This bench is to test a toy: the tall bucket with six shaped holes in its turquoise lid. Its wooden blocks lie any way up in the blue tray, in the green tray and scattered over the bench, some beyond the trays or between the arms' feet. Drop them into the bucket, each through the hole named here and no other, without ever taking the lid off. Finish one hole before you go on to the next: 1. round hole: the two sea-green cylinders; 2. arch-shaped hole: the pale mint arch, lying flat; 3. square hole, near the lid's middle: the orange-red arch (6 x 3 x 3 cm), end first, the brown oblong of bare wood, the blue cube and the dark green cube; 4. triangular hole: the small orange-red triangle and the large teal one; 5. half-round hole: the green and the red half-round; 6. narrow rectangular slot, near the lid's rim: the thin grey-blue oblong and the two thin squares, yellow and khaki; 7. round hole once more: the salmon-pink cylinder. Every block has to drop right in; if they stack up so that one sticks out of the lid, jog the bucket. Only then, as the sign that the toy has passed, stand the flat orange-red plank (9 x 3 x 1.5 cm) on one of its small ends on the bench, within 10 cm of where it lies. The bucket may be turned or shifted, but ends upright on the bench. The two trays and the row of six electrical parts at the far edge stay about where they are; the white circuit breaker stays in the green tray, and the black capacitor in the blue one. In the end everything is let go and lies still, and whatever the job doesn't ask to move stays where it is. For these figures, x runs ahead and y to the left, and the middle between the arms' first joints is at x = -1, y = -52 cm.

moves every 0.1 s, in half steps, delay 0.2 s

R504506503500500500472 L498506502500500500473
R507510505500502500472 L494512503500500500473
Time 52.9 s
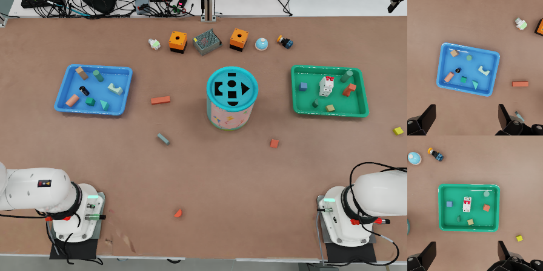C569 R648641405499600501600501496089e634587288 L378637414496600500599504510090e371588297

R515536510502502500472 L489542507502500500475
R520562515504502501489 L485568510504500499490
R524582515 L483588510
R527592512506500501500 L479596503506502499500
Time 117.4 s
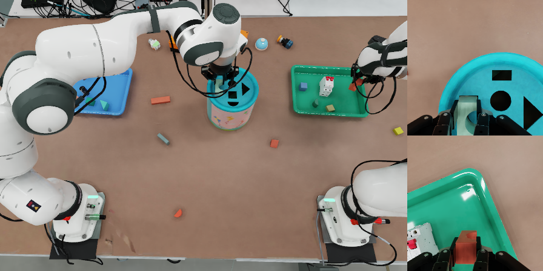C569 R664731403505599509589500455029e638593308 L511702386500600510600500498029e408611322

L502502502
L502502502
L502502502
hold
hold
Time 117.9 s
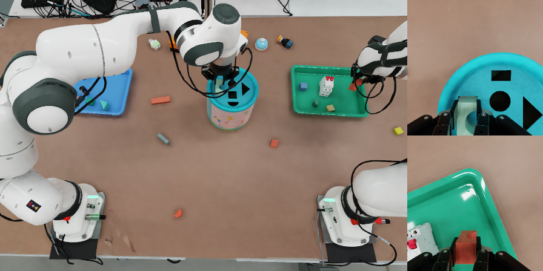C569 R664731403505599509589500455029e638593308 L511702386501600510600500498029e408611322

hold
hold
hold
hold
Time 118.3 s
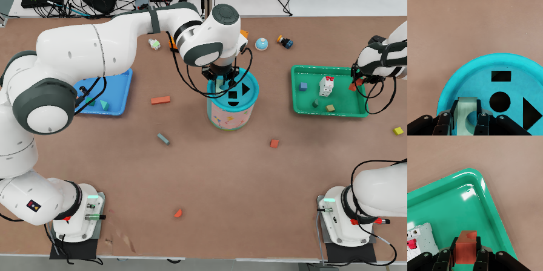C569 R664731403505599509589500455029e638593308 L511703387501599510600499498029e408611322

L498496500
L498496500
R494490499 L498496500502500502514
R490478499 L498496500502500502509
R469458494500498500490 L498496500502500502509
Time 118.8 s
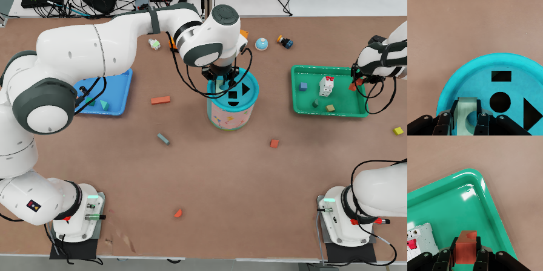C569 R664731403505599509589500455029e638593307 L511703387501599510600499498029e408611322

R445440486500494502490 L498496500
R432430481500494502490 L498496500
R419426473498492502490
R414428466498492502490
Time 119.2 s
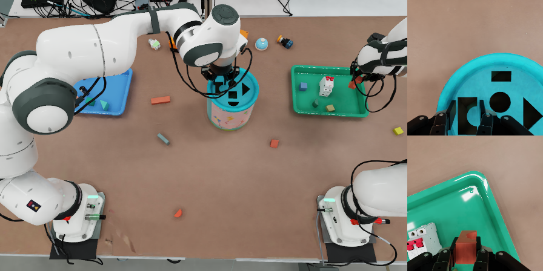C569 R661728404505599510590500457029e637592306 L511703387502599510600499497038e408611322

R411434458498492502490
R409440453498492502490 L496494501
R410446451498492500490 L496488501
R410448451498492500490 L495482503
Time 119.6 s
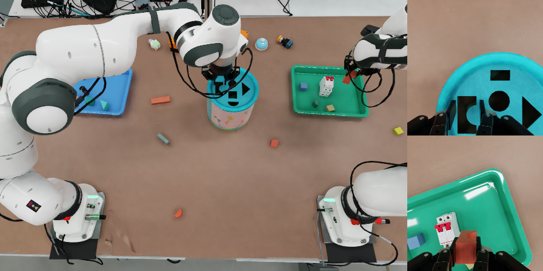C569 R649718404504599510592500461029e635589298 L512703386501599510600499497038e408610322

R410450451500490500490 L497470504
R409450453500490500490 L499460504
R412452452500490500490 L502456502
R412454452498492500490 L479462505
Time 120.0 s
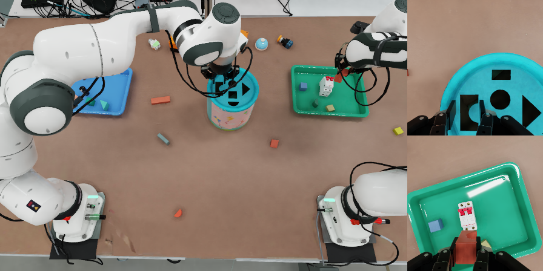C569 R636711401504599510594500465029e632588291 L511700386500599511600500497038e408610321

R412454452498492500490 L456472508496502497500
R411456454498492500490 L436482511494502497500
R411458456498490500490 L413494514492506497500
R411458456498490502490 L404502511491510495500
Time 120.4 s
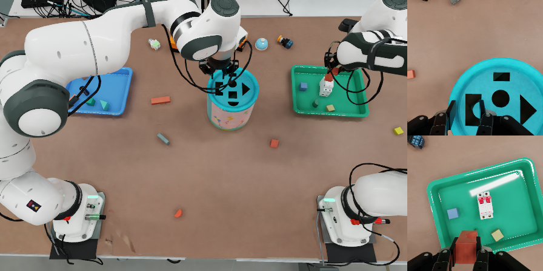C569 R623705398504599510595500470029e630587285 L508694388500599513600501498038e406607320

R411458458498492502490 L404508507491512493500
R409458459498492502490 L405512503493514491524
R406456463498492502490 L407514501493514491524
R406456465498492502490 L409514500493516489522
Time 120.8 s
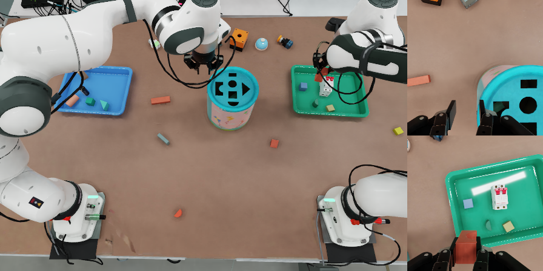C569 R610700395504599510597499475029e629586281 L494694393499599511600501495039e399602318

R404458465497492504490 L411514500493516489510
R404460465497492504490 L411514502493518489500
R404460465497492504490 L413512502495518489500
R402462462497492504490 L413512502496518487500
